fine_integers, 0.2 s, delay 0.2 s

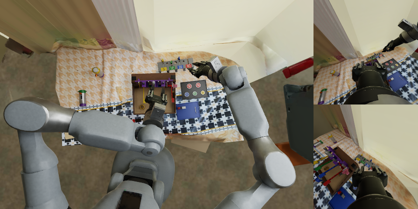R 698 -165 167, 36 48 -80, 80 -60 0, 36. L 530 -17 292, 75 4 -66, -10 -98 -17, 37. Camera 364 -40 1082, 10 2 -99, 18 -98 0
69773,-16544,16661,-24536,-12251,-8112,3576,53028,-1667,29191,-27513,2368,-12434,3663

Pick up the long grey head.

74531,-17812,10940,-27548,-7254,-9036,3710,54613,1130,29498,-23370,6428,-17271,3662
